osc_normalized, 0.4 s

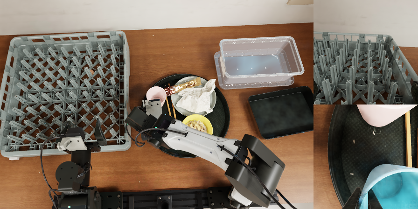R 258 24 77, 41 3 -91, 11 -99 1, 8. L 244 253 185, 100 3 -7, 3 -100 4, 93. Camera 24 18 881, 37 0 -93, -5 -100 -1

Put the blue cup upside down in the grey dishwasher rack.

[-0.001, -0.011, 0.344, 0.005, 0.011, -0.004, 1.00, 0.000, 0.000, 0.000, 0.000, 0.000, 0.000, -1.00]
